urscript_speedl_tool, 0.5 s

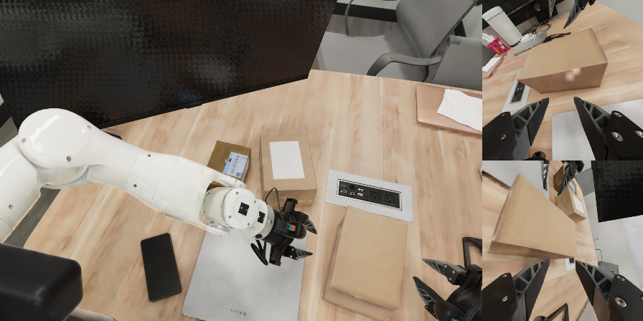R 385 689 215, -26 56 79, 22 -76 61, 44. L 159 736 302, 74 67 -2, -31 32 -90, 45. Camera 839, 0 81 59, 100 0 0

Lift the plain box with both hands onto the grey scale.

speedl(in_tool([-0.005, -0.011, -0.011, -0.01, -0.01, 0.02]), a=5) # right
rq_move(115) # right
speedl(in_tool([0.003, 0.006, 0.000, -0.03, 0.04, 0.02]), a=5) # left
rq_move(110) # left
